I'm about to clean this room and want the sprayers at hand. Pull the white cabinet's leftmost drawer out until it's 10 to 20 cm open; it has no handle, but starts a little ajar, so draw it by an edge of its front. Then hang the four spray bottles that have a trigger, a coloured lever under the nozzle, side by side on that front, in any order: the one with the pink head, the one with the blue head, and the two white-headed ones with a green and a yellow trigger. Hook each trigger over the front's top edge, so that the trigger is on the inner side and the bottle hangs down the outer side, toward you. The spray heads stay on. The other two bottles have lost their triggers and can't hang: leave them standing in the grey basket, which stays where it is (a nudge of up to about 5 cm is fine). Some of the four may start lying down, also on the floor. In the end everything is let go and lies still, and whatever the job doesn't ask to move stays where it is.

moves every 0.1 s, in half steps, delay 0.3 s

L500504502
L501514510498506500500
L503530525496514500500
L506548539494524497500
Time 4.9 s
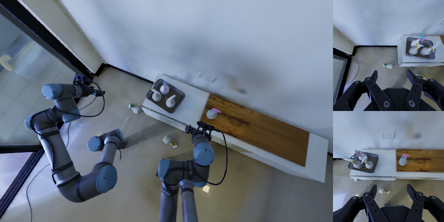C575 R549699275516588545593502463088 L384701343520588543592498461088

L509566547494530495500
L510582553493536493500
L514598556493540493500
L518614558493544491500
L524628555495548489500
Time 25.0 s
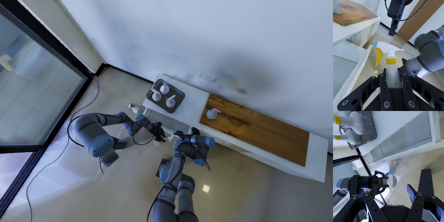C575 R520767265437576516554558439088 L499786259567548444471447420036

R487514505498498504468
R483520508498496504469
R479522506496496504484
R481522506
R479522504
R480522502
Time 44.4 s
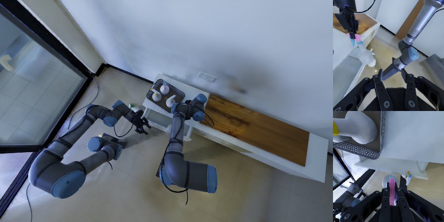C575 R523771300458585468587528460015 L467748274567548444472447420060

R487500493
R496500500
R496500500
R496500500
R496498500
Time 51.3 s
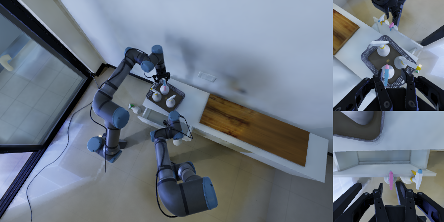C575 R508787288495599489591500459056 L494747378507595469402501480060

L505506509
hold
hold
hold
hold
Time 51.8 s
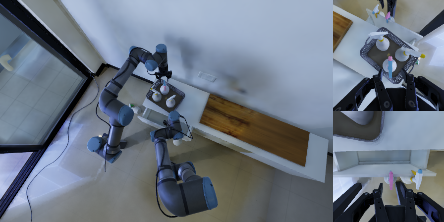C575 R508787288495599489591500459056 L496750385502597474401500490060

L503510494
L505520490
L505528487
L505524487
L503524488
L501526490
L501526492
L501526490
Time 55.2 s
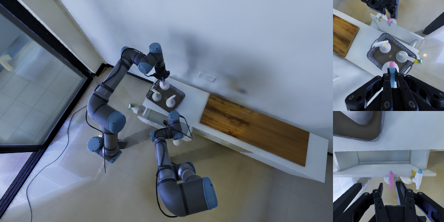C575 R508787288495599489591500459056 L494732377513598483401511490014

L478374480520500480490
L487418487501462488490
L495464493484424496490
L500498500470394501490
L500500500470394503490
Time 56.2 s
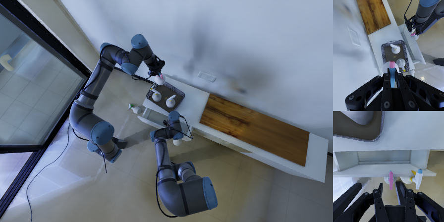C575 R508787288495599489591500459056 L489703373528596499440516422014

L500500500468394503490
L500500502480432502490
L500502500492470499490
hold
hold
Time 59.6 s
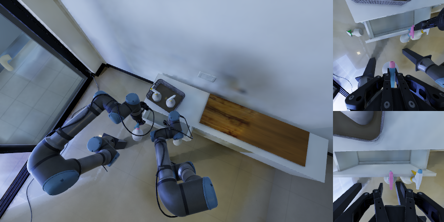C575 R508787288495599489591500459056 L448742289496595471581486443014

L520574553497490510490
L536646596494482517490
L537706619491476523490
L526734611493476525490
L509718585494478521490
L498656552496484516490
L496576522497492508490
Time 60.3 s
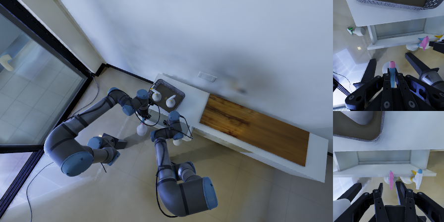C575 R508787288495599489591500459056 L454769305489594466588493453014

L497520506
hold
hold
hold
hold
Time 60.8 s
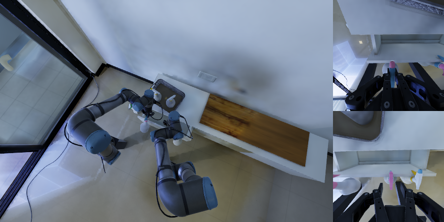C575 R508787288495599489591500459056 L454794314484592463592500461014

L502512502502500498490
L504524504504500496490
L500532498511500495490
L495532491513500495490
L492528483517500494490
L494526483519500492490
L494522483521500490490
L493518487521500490490
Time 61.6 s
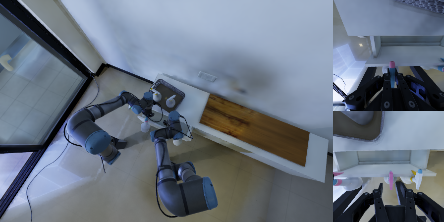C575 R508787288495599489591500459056 L454799314487594469592500461014

L495514491519500492490
L497512494517500492490
L500510496513500495490
L500506496511500495490
L500502498504500498540
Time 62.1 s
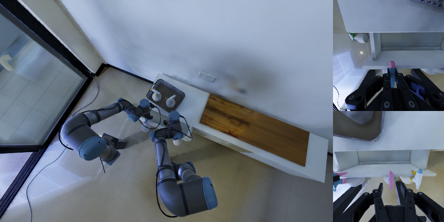C575 R508787288495599489591500459056 L453804311493598484592500461014

L498502498502500498540
L502478502500500500540
L504456504500500500531
L503436506500500500520
L503434506500500500508
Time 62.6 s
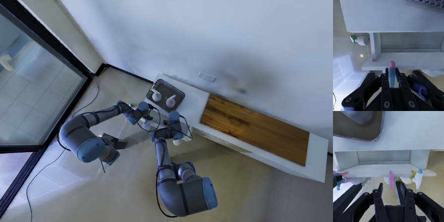C575 R508787288495599489591500459056 L453805310496599489592500461030

L503432508
L503430508
L501456506
L502480502
hold
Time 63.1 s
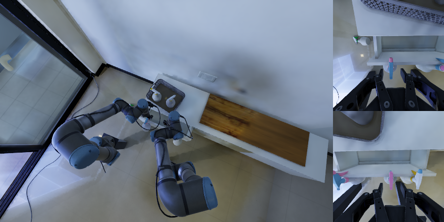C575 R508787288495599489591500459056 L453791312495599488592500461056

hold
L496506522500490500500
L477524578498466498500
L445548651495434493500
L408568703493410491500
L378576712491402491500
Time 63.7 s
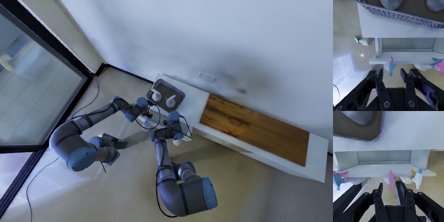C575 R508787288495599489591500459056 L453788315496599488593500464056

L373570683493412491500
L402550622495438493500
L452522555498470498500
L488506515498492500500
hold
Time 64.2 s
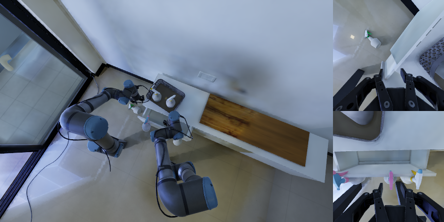C575 R508787288495599489591500459056 L431802355511598485596493527056

hold
hold
L495512506500498500500
L481542524498488498500
L459590548498476498500
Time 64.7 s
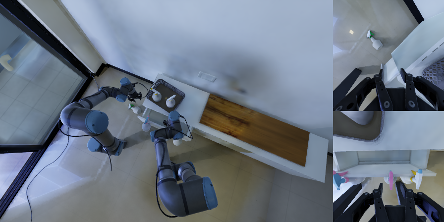C575 R508787288495599489591500459056 L427804359513598485593493535056

L431636563496464496500
L410674567496456496500
L391698557495450493500
L383712538495446493500
L380712513495446493500
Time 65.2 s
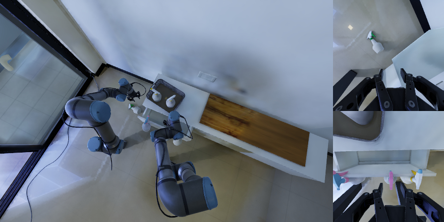C575 R508787288495599489591500459056 L419821368517598487587492549056

L386704490495448493500
L401682471495452493500
L420652461497458494500
L442614460496466496500
L465570470498478498500
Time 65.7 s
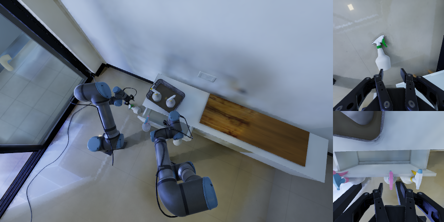C575 R508787288495599489591500459056 L393867374526596492559490580056

L486532484498490498500
L498508496
hold
hold
hold
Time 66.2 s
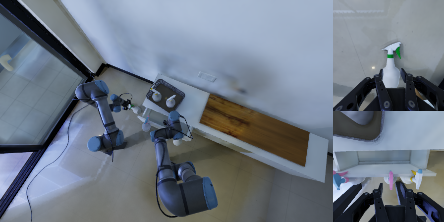C575 R508787288495599489591500459056 L383886368530595496542490590056

L502510498
L506522499
L508530499500498500500
L508530501
L508530499
L508530499
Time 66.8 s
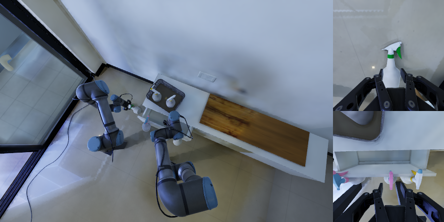C575 R508787288495599489591500459056 L384888367530595496542491590056

L510530499
L510528499
L510528499
L510528499
L510530499
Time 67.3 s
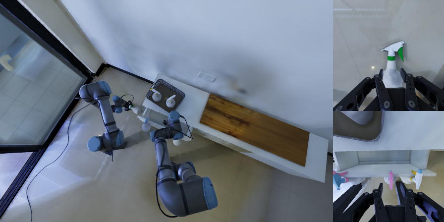C575 R508787288495599489591500459056 L385895367530595496541491591056

L510530499
L510530499
L510530499
L508524499
L506520499
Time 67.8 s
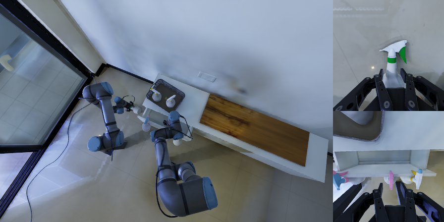C575 R508787288495599489591500459056 L388902367530595496541491591056

L504510500500500500460
L502506500500500500460
L502500500500500500460
L500500500500500500460
L500500500500500500464
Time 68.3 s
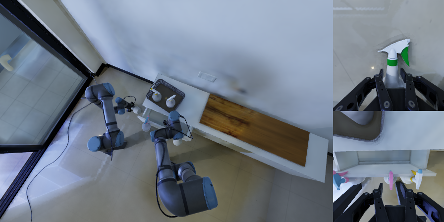C575 R508787288495599489591500459056 L389906367530595496541491590048

L500500500500500500464
L500500500500500500464
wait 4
L500484500
L500470500
L500424500
L500394502
L500368502
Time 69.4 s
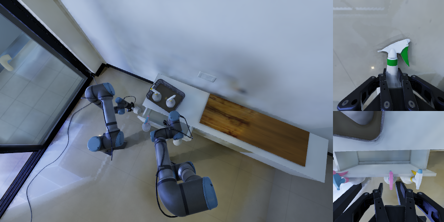C575 R508787288495599489591500459056 L389905367530595496541491591036

L500370504
L500368502
L500368504
L500368502
L500368502
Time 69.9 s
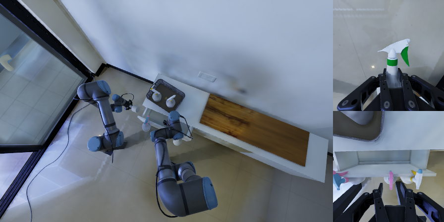C575 R508787288495599489591500459056 L389881367530595496541491591036

L500416500
L500462502
hold
hold
hold
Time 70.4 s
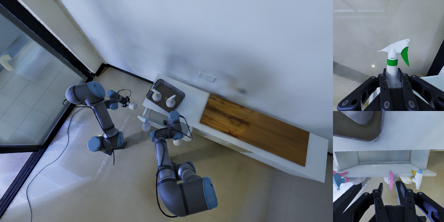C575 R508787288495599489591500459056 L389856367530595496541491591036

L503496492500502504490
L511484469495506513490
L521466436487514525490
L527444402484522538490
L523426378483530548490
L513408363486534559490
L497394361489538563490
L482384367497540564490
